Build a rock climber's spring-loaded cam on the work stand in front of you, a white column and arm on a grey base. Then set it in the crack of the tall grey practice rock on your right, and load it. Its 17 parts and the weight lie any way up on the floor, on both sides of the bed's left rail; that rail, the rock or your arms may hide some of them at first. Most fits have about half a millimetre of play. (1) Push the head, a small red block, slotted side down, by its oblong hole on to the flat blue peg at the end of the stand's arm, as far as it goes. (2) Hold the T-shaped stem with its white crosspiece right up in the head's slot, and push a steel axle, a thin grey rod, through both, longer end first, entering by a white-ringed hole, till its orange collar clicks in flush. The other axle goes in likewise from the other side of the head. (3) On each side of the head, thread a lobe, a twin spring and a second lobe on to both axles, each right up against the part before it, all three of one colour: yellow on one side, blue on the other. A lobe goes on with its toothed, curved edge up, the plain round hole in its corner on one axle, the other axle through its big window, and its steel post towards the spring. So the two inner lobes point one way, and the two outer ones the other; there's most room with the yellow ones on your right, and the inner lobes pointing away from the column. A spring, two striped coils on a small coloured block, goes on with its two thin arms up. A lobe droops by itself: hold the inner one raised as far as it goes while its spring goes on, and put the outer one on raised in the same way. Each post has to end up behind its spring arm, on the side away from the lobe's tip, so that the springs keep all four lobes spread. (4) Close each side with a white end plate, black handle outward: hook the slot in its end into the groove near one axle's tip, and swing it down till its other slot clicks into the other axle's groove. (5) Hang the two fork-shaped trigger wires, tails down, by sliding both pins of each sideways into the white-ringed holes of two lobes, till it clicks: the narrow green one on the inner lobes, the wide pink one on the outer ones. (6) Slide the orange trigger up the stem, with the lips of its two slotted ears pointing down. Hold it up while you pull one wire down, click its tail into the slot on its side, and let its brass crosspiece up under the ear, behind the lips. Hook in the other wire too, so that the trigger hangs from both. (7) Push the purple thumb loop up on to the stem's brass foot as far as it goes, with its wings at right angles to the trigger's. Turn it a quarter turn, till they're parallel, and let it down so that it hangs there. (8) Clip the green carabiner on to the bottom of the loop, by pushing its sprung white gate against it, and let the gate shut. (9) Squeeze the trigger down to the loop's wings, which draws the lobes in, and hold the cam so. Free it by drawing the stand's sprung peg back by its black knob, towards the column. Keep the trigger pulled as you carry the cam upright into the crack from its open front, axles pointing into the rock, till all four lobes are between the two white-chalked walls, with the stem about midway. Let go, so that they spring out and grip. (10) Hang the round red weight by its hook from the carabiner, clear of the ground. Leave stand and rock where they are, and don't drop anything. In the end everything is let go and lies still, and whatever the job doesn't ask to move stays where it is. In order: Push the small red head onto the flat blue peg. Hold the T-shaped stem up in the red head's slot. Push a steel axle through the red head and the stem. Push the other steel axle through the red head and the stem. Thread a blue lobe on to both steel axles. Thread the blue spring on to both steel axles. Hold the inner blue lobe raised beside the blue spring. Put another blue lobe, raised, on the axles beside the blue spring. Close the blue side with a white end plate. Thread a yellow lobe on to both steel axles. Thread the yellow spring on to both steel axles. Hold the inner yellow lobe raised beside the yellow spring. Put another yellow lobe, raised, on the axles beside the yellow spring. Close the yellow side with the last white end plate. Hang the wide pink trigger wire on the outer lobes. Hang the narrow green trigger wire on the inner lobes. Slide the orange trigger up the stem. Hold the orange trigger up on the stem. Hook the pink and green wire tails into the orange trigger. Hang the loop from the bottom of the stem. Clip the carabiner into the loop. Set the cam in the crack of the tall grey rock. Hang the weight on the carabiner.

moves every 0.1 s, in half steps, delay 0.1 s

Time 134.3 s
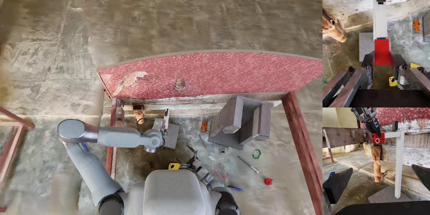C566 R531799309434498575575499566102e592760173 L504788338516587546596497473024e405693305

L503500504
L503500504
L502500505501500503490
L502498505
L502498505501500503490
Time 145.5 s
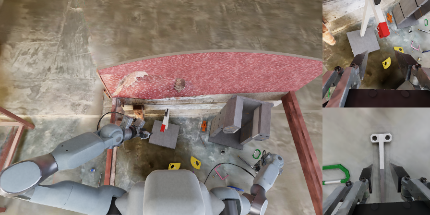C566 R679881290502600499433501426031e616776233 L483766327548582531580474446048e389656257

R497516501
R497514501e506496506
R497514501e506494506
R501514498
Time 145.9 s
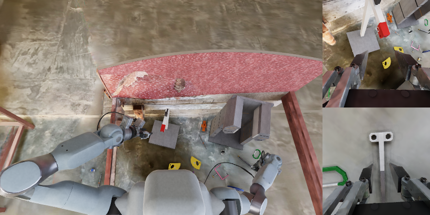C566 R679883291502600500433501426031e616776235 L483766327548582531580474446048e389656257

R500512500
R500504500
hold
hold
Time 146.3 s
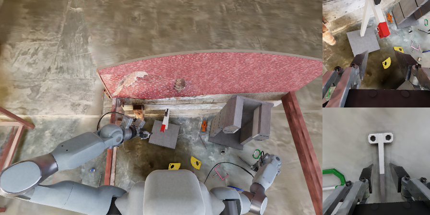C566 R679885290502600499432501426031e617775236 L483766327548582531580474446048e389656257

hold
R499502502500500500470
R499504502500500500470
R500504500500500500480
R500504500500500500493
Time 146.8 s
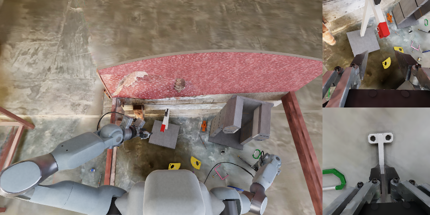C566 R679886290502600499432501426008e617775236 L483766327548582531580474446048e389656257

R500504500500500500493
R500504500500500500493
R498502499
hold
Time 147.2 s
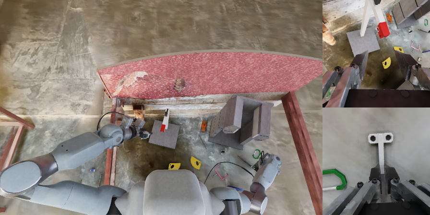C566 R679886291502600500432501426008e617775236 L483766327548582531580474446048e389656257

R498504499
R497504501
R497504501
R496488498
R496472498
R500464504
R502464508504498497493
R501472514511492492493
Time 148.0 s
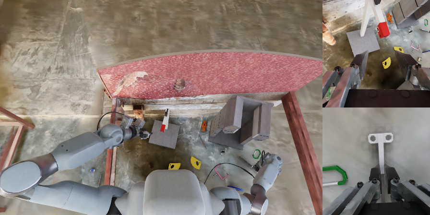C566 R679881290502600499433501426008e617775232 L483766327548582531580474446048e389656257

R498482520515486490493
R490494527520480488493
R491498534525478484493
R486498534527478483493
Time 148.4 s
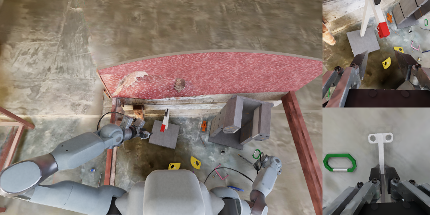C566 R679878295510599512442515420008e614776224 L483766327548582531580474446048e389656257

R484496534526478485493
R483490536527478483493
R482488538527478483493
R475488537527478483493
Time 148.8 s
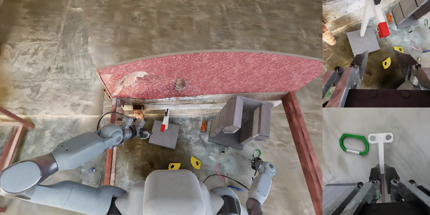C566 R677877302517594531456535417008e610777214 L483766327548582531580474446048e389656257

R475486537527480483493
R467484536526480485493
R462484536526478485493
R457480538527478483493
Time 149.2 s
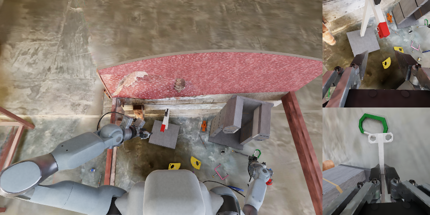C566 R671873311522581554477558422008e605777206 L483766327548582531580474446048e389656257

R454480534526478482493
R445478534525478484493
R445476534526478485493
R439476533526476485493
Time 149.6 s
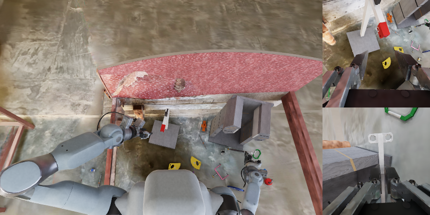C566 R663868318522566572497574433008e601777201 L483766327548582531580474446048e389656257

R436476529525476484493
R460490515512488491493
R458490514511488492493
R446474523518482487493
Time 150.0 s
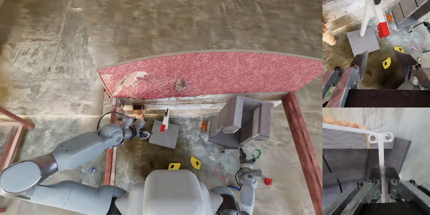C566 R653864323517553583513583445008e599777198 L483766327548582531580474446048e389656257

R454482518515486490493
R451486514515486490493
R443474521518482487493
R448484515514484492493
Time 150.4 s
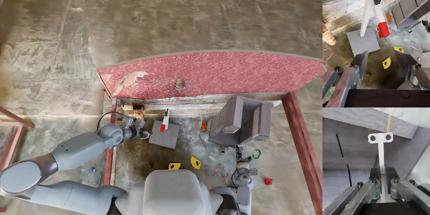C566 R645860327513542590524586456008e599777197 L483766327548582531580474446048e389656257

R449484513513484489493
R442478514517482486493
R447480514515484490493
R447480514513484489493
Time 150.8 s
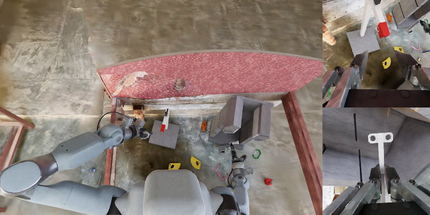C566 R633855331503530595538588472008e599777197 L483766327548582531580474446048e389656257

R439474517517482486493
R441476516515484490493
R442478514515484490493
R437474516516482488493
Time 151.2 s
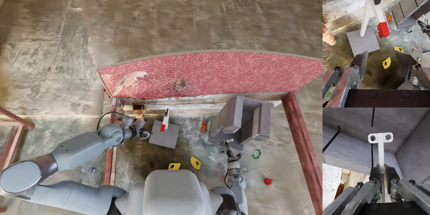C566 R622850333494520598548586486008e599777198 L483766327548582531580474446048e389656257

R440478515513484489493
R440476513514482487493
R435472515517480486493
R440474515515482490493e493510512
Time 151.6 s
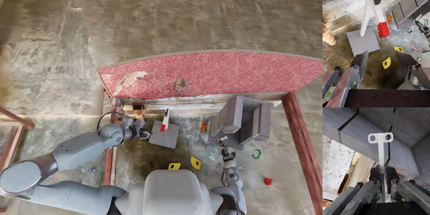C566 R609845336483511598557582501008e599778200 L483766327548582531580474446048e389656257

R438476514515484490493e492510511
R436472513516484488493
R434474512516482488493
R432474511515482490493
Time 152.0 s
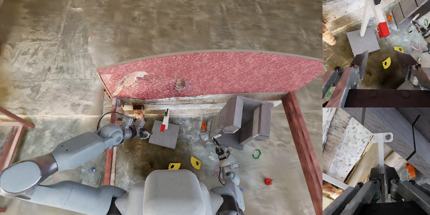C566 R597841338471503596563576517008e598779202 L483766327548582531580474446048e389656257

R433472514516482488493
R432472513516482488493
R432470513516482488493
R428472511515482490493
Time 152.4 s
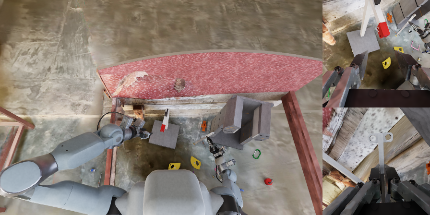C566 R584836340459496591566568532008e599780205 L483766327548582531580474446048e389656257

R428470511515482490493
R428470511516480488493
R428470511517480489493
R428470511516482491493
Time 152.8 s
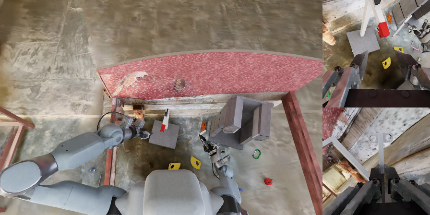C566 R570831342447491584566558548008e599782209 L483766327548582531580474446048e389656257

R453482506510490494493
R451482505510488494493
R438478505514484492493
R425472507516482491493
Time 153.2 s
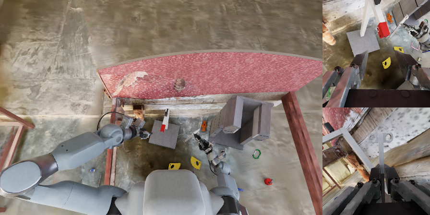C566 R559827343439488578564550558008e599783212 L483766327548582531580474446048e389656257

R453480506510488494493
R450480505509488496493
R436478504514484492493
R425470505516482491493
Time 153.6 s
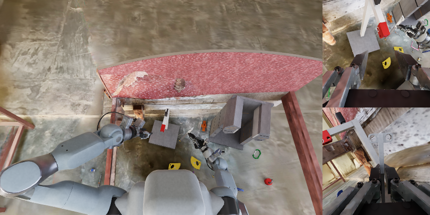C566 R548824344430486570560542568008e599784216 L483766327548582531580474446048e389656257

R451478505510488494493
R451480503510488494493
R438480501514484492493
R427472501516480491493
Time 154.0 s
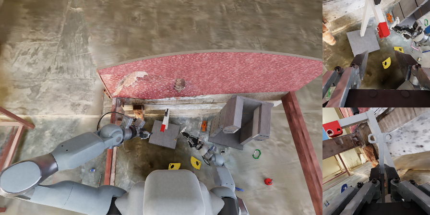C566 R537821344423485562555532577008e599785221 L483766327548582531580474446048e389656257

R425472500516480491493
R426472498516480491493
R430474498515480492493
R434474496516480491493
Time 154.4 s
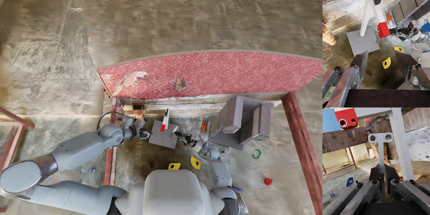C566 R523816344414485548545520587008e598787228 L483766327548582531580474446048e389656257

R439478494515480490493
R449480493513482493493
R465484497509488496493
R470490497507490495493
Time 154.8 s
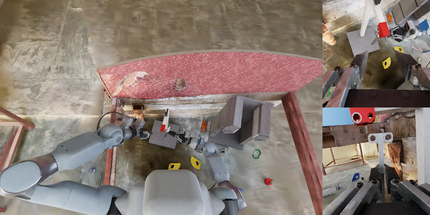C566 R513813343408487537536510593008e598787234 L483766327548582531580474446048e389656257

R472492494507490495493
R473488495507490495493
R480490496506492497493
R481490497504494497493
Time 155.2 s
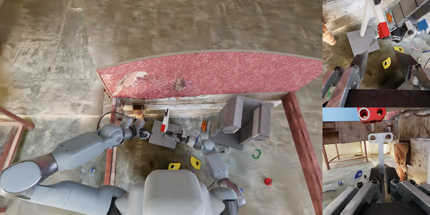C566 R508812341405489529529504596008e597787237 L483766327548582531580474446048e389656257

R484492496504494497493
R484492496504494497493
R483492498506494497493
R488494498504496497493
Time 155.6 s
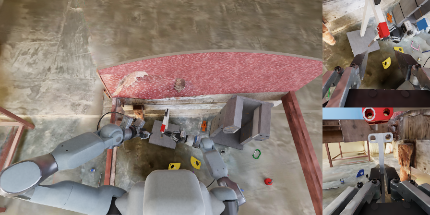C566 R505811341404491526526501597008e597787239 L483766327548582531580474446048e389656257

R494494499
R497498501
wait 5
R498492499501500498493
R500488500500500496493
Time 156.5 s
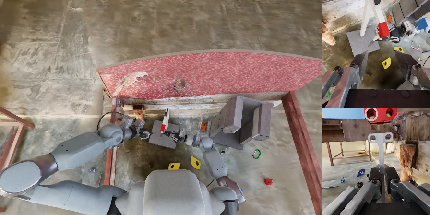C566 R504810341403491524524499597008e597787240 L483766327548582531580474446048e389656257

R502486501
R502486501500500496493
R502486501
R504484502
